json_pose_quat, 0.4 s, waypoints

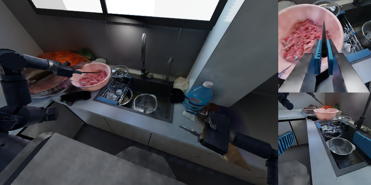R 407 -134 214, 28 93 -22, 96 -29 0, 92. L 530 589 241, 66 -22 -72, -32 -95 -1, 8. Base. Head 17 50. Camera 149 24 661, 61 20 -77, 30 -95 -1
{"right": {"position": [0.407, -0.134, 0.214], "rotation": [0.374, -0.627, -0.464, -0.501], "gripper": 0.092}, "left": {"position": [0.530, 0.589, 0.241], "rotation": [0.058, 0.914, -0.150, 0.373], "gripper": 0.008}, "base": [0.000, 0.000, 0.000], "head": [0.300, 0.879]}

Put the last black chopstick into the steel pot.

{"right": {"gripper": 0.091}, "left": {"position": [0.561, 0.458, 0.246], "rotation": [0.096, 0.893, -0.261, 0.354], "gripper": 0.000}, "base": [0.000, 0.000, -0.001]}
